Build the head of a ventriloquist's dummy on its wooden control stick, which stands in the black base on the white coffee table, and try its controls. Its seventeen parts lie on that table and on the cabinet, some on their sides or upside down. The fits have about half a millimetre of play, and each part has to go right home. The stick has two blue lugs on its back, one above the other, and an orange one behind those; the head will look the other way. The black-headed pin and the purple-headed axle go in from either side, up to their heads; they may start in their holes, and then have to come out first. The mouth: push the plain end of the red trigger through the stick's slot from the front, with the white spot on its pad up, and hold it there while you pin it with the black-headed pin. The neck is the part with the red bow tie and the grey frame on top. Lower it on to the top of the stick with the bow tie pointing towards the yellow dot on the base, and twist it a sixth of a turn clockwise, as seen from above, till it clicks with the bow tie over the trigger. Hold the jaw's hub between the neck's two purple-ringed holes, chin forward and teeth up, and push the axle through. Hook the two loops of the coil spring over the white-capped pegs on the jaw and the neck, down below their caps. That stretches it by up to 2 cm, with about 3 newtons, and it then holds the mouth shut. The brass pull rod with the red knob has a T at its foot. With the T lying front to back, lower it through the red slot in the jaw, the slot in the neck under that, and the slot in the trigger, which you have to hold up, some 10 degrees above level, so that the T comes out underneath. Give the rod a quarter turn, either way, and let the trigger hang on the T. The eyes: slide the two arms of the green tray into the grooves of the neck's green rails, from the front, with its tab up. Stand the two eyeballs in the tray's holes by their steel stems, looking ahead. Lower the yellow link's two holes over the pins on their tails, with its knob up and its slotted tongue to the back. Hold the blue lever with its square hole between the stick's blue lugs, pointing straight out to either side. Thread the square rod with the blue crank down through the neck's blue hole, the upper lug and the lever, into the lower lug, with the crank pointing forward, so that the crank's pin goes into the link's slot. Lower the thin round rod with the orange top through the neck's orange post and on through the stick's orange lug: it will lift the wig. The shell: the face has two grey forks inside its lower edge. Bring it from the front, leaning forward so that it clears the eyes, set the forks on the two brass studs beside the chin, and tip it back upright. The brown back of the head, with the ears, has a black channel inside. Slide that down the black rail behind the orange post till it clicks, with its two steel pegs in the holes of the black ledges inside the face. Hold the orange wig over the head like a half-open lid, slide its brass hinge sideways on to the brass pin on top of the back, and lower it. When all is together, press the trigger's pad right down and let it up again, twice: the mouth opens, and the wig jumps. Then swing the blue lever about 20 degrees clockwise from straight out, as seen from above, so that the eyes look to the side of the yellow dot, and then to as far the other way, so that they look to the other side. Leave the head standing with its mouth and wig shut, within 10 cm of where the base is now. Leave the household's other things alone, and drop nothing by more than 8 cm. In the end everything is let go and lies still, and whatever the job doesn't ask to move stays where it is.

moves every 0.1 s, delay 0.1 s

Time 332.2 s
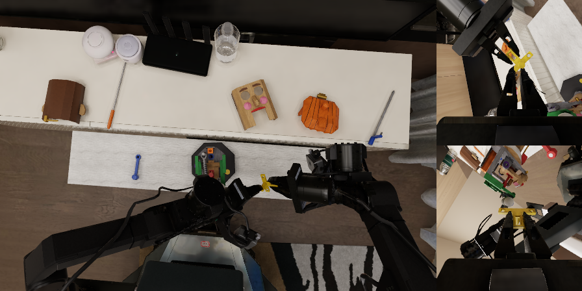C587 R531663237418557505532552421013 L525660236581553524464578448017

R502501502 L499503499
R502502501 L500502499
L500502498
hold
hold
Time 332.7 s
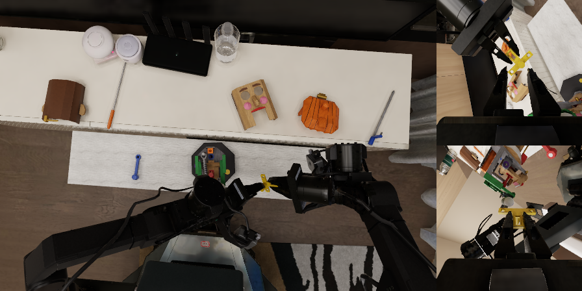C587 R531663237418557505532552421013 L525660236581553524464578448029

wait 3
L501503500499500500500
L502506499
L502508500498500500500
L501507500
L503506501
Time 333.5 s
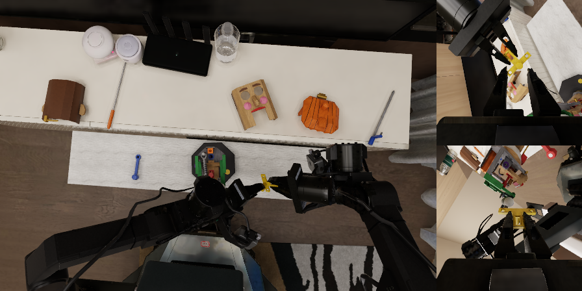C587 R531663237418558505532552421013 L526661235581554523464577448029

L505504503
L505505504
L503503503
L501501503
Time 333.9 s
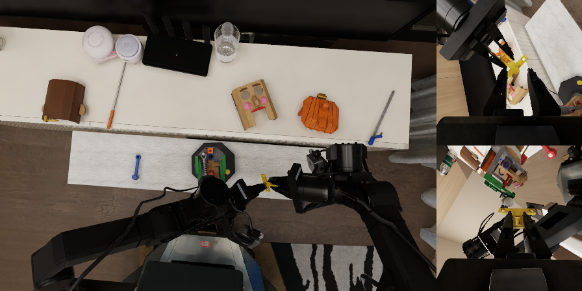C587 R531663237418558505532552421013 L527664235581554523463577447029

L500500503
L500500503
L500500502
L500501502
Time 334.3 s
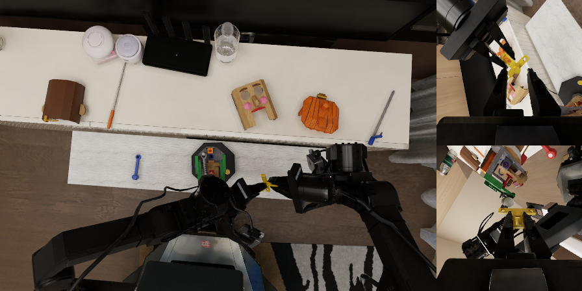C587 R531663237418558505532552421013 L527663236581554523464577447029

hold
hold
hold
hold
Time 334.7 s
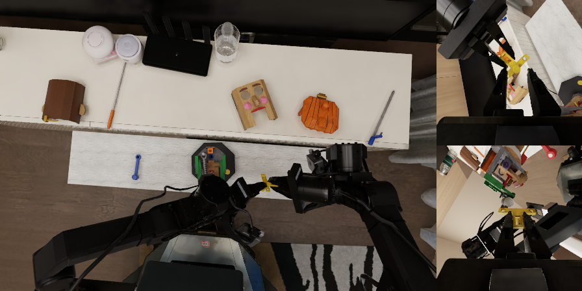C587 R531663237418558505532552421013 L527664236581554523464577447029

hold
L500500500501500500471
L500499500501500500471
L499500500500500500484
L500500500500500500492
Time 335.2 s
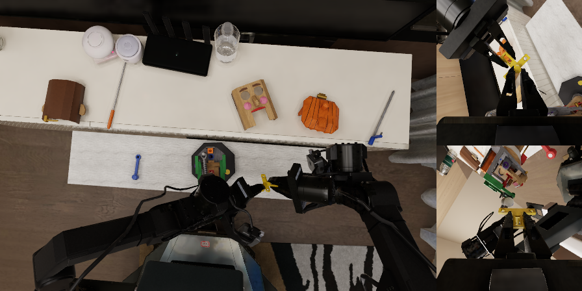C587 R531663237418558505532552421013 L527664236581554523464577447009

L500500500500500500492
L500500500500500500492
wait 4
R501500500
R502501500
R502501501500500500514
R502501501500501500508
R501500501500501500506
hold
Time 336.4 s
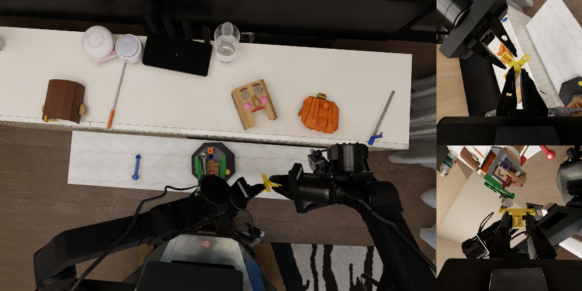C587 R532663237419558505532552421021 L528664236581554523464577447009

hold
hold
R504497499
R508494499
R512491499
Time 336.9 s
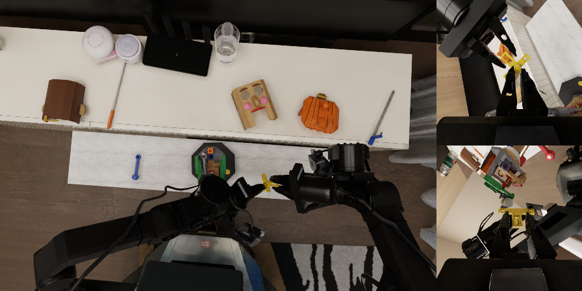C587 R532663237419558505532552421021 L528664236581554523464577447009

R515489501
R519487501
R521486501
R514492501
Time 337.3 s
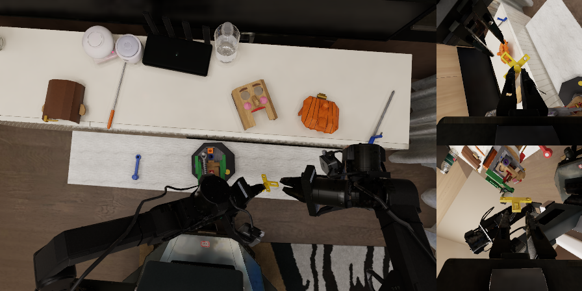C587 R539657236419558505533553422021 L528664236581554523464577447009

R507497502
hold
hold
hold
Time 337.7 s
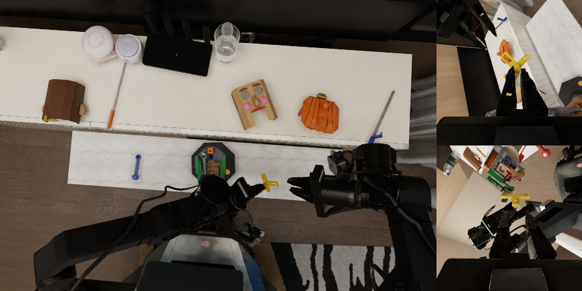C587 R541657236419558505532552421021 L528664236581554523464577447009

hold
L493496503497496500492
L486493505494493500492
L479488508491489500492
L476485510489487499492
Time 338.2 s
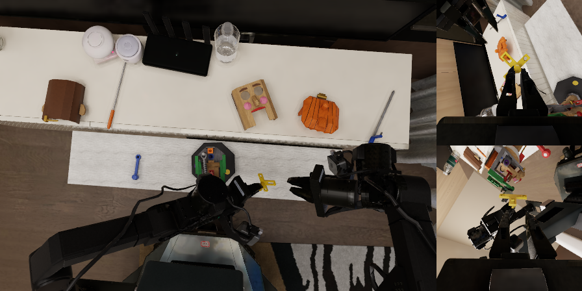C587 R541657236419558505532552421021 L524662237579556525469572438009

L476486508489486499492
L476489507489485500492
L479492505488486500492
L482492505488486499492
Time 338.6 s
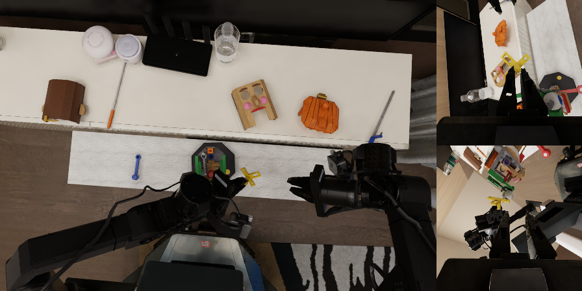C587 R541656236419558505532552421021 L515658240573561531484560421009

L485495505488486499492
L488497504488486499492
L491500503488486500492
L493502502488486500492
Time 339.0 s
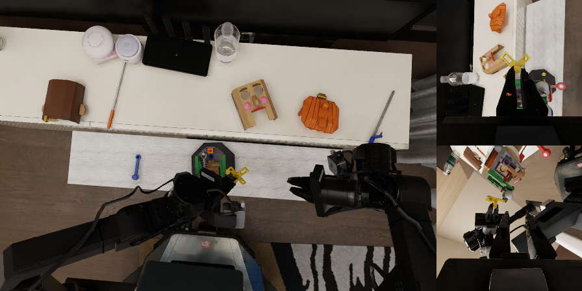C587 R541656236419558505532552421021 L510658241568566533499546411009

L493502501489486500492
L493502500489486500492
L493502498489486500492
L494502497489485500492
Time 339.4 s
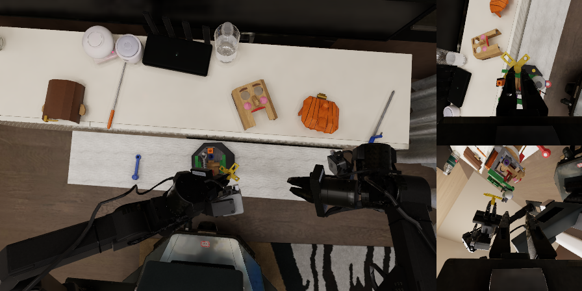C587 R541656236419558505532552421021 L506659242560572536519530407009

L494503495489485500492
L494503494490486501492
L493503495490485501492
L493502495491485500492
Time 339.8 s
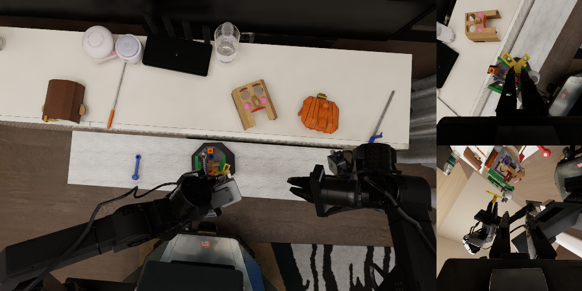C587 R541656236419558505532552421021 L502661241551578536540516410009

L493502495492484500492
L493501495493485501492
L497500497495491501492
L497500497496493500492
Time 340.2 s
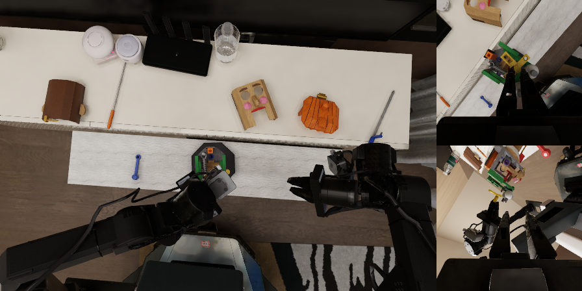C587 R541656236419558505532552421021 L499662240542583537559507419009

L496500497496490500492
L495500497496489500492
L496499497497491500492
L495499497497491500492
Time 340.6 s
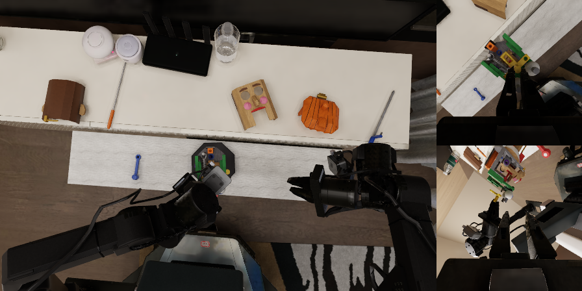C587 R541656236419558505532552421021 L497662240536585538570503428009

L498499498498495500492
L501499498
L502499499
L502499498
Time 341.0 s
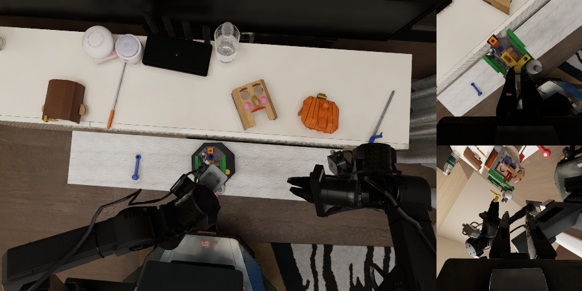C587 R541656236419558505532552421021 L495662239533586538574501433009

L502499499
L502500499
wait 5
L500503499501500499492
L499505499
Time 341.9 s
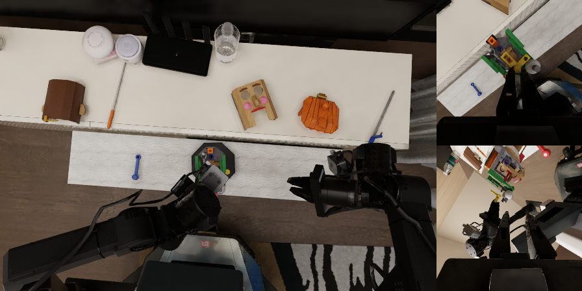C587 R541656236419558505532552421021 L496662239534586539574501433009

L497508499502500500492
L497505500
L497501501
L498499501
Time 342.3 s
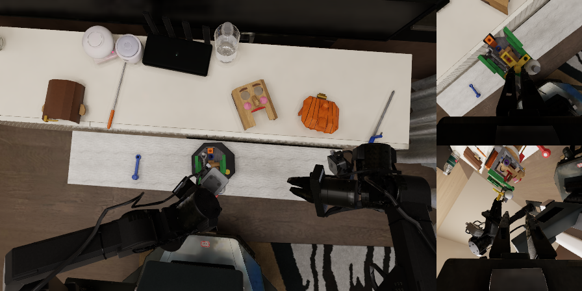C587 R541656236419558505532552421021 L496664238534585540574501433009

L498499501
L498499501
L499499502
hold
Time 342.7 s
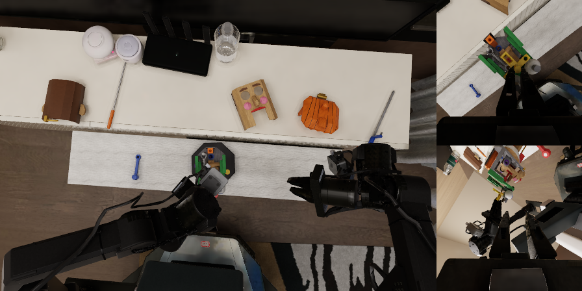C587 R541656237419558505532552421021 L496664238534585540574501433009

hold
hold
L498503501
L498506502
L498505501
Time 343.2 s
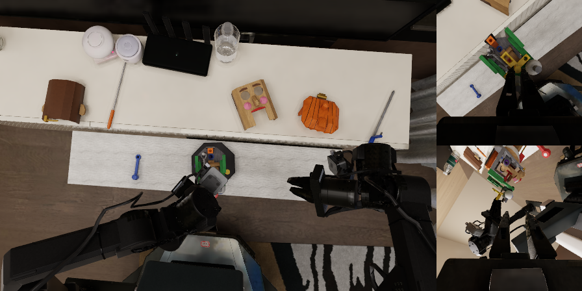C587 R541656237419558505532552421021 L495665239534585541574502433009

L499503500
hold
hold
hold
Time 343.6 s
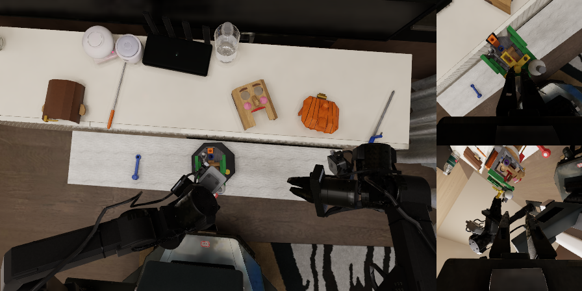C587 R541656237419558505532552421021 L495666239534585541575503433009

L500502500
L501506500
L501508499
L501507499
L500508499
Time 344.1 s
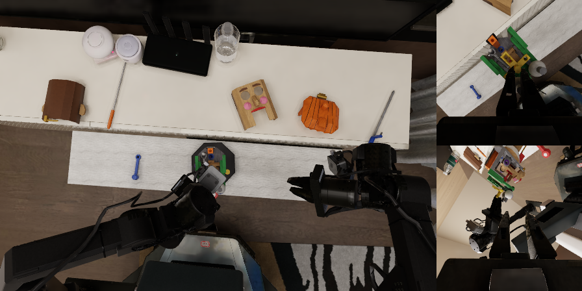C587 R541656237419558505532552421021 L495666240535584542575502434009

L499510499
L500500500500500500492
L500500500
hold
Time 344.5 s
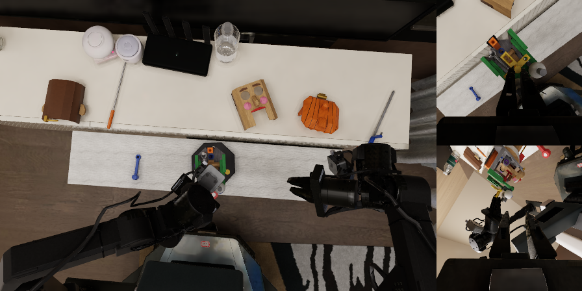C587 R541656237419558505532552421021 L495666240535583542575502434009

L501501499
hold
L501498499500500499492
L502494499
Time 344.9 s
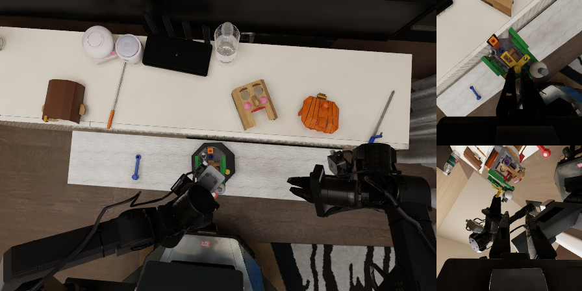C587 R541656237419558505532552421021 L495666240535584542575502434009

L501495499
L502497499
L501499499
hold
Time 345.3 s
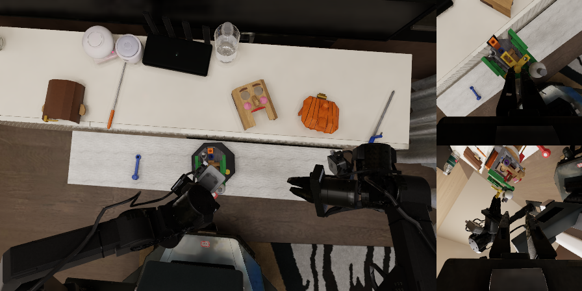C587 R541656237419558505532552421021 L496666240535584542575502434009

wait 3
L501499496
L502500494499501502492
L502501493
L501500498
hold
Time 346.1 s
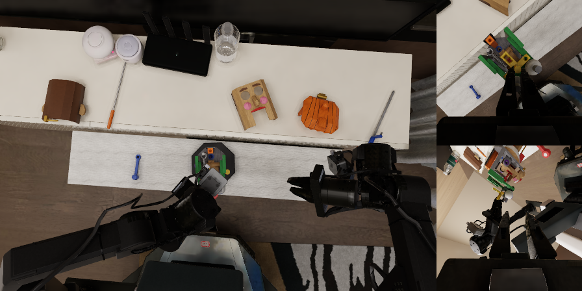C587 R541656237419558505532552421021 L496665238535584541574502433009

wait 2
L498502501500499501491
L497504503500498502491
L498504503
L499502501
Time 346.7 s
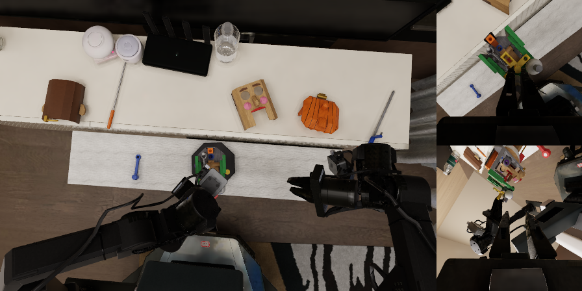C587 R541656237419558505532552421021 L496666238534585541574503433009

L499501501
L499500501
L499500501
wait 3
L499503501
L499506501
L500508500499501500491
L500508499
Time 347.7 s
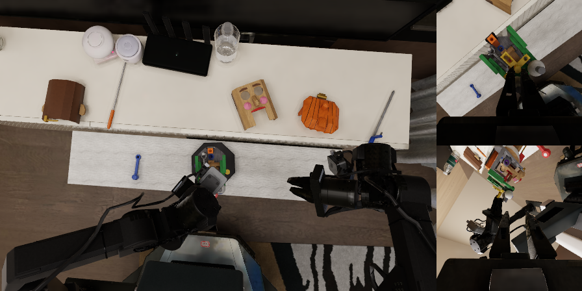C587 R541656237419558505532552421021 L495667239533585542576503435009

L500508500
L500508500
L499506500
L500503500
